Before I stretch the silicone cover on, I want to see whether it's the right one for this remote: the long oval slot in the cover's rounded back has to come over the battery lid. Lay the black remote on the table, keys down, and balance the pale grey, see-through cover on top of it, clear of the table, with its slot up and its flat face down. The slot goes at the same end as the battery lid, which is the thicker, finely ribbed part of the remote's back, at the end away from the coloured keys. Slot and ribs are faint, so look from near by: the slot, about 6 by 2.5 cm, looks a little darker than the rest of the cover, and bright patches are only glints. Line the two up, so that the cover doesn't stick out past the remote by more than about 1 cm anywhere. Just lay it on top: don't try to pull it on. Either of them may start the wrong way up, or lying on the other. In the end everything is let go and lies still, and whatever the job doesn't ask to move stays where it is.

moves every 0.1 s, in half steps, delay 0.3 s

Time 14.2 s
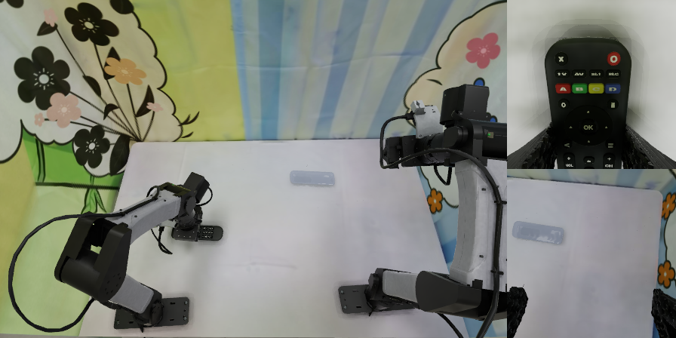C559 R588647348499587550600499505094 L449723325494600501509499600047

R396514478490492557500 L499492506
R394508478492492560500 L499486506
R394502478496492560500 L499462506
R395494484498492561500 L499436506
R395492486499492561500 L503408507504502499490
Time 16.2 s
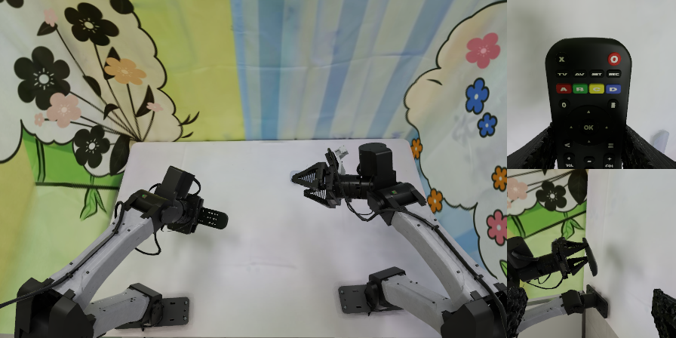C559 R525667338410538524539592501094 L458698331522591534527461588047

R452444504511496545500 L578408537556538457490
R474438507515500534500 L580402537558538455490
R489442506515502524500 L582396536561538453490
R495456503513504515500 L579392535563538454490
R498472502508504510500 L577386534565538452490
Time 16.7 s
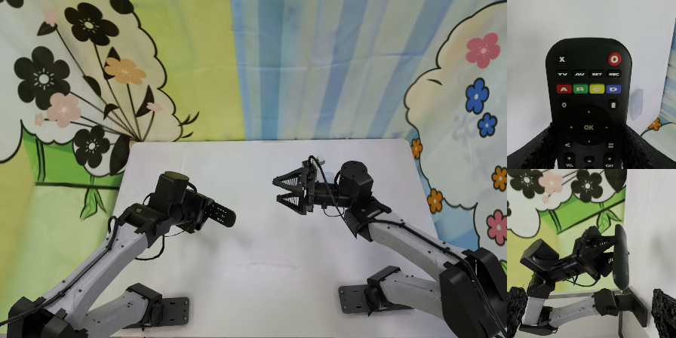C559 R512667336402512518512599498094 L467693335544577546532438572047

R498480502507504508500 L575378534565538452490
R500484502507502506500 L573376532567538451490
R500486502507502506500 L573374530567540453490
R500488502505502505500 L572380525567540453490
R500488500505502503500 L569380521567538455490
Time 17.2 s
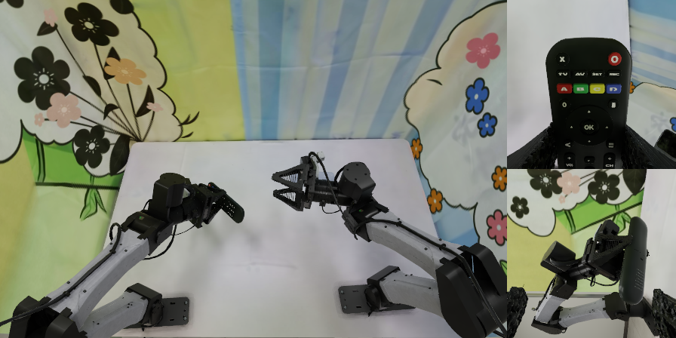C559 R511662337402505518506600502094 L477686339566555552528418551047

R500490500505502503500 L562380515564536456490
R500490502505502503500 L551382509559532461490
R500490502505502503500 L544386503554528464490
R500490500505502503500 L537396498549526469490
R500490500504502503500 L532406494543524472490
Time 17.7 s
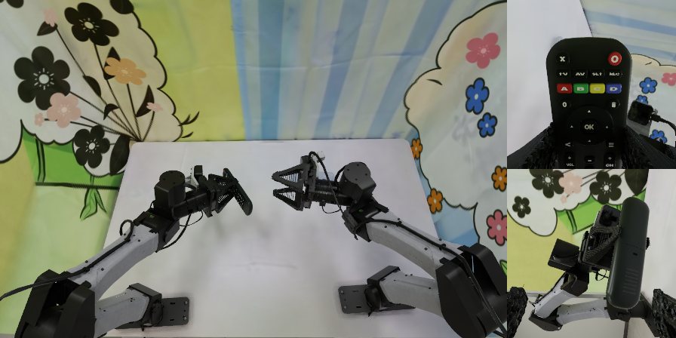C559 R511662337402505519505600502094 L487679345582529550517405527047

R500490502504502503500 L528414492538522473490
R500490500505502503500 L526416491536520475490
R500490500505502503500 L524418491536520475490
R500490500505502503500 L524418491535520477490
R500490500504502503500 L521422488531518478490
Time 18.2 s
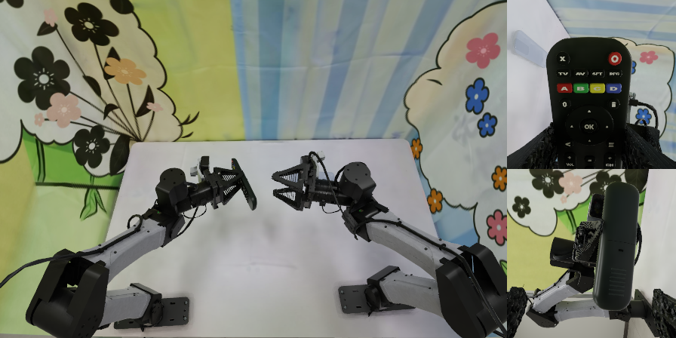C559 R511662337402505519505600502094 L492673347588513545508401511047

R500490500504502503500 L517424487528514481490
R500490500504502503500 L513426486526512483490
R500492500 L511430486523512486490
R500492500 L511434486523512486490
R500492500 L511438486521510488490
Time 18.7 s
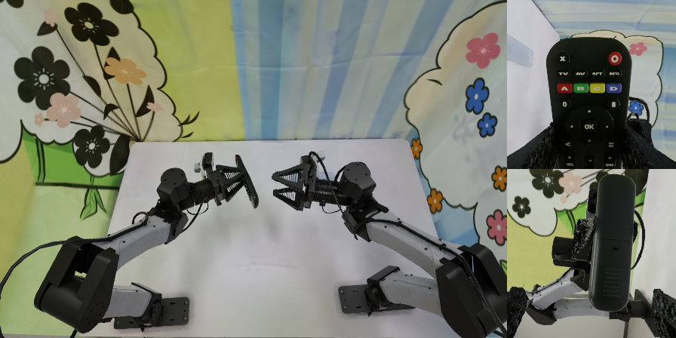C559 R511662337402505519505600502094 L494671348590505542503400505047

R500492500 L511438488521510488490
R500492500 L511438488521510488490
R500492500 L511438488521510488490
R500492500 L511438488521510488490
R500494500 L511438488521510488490
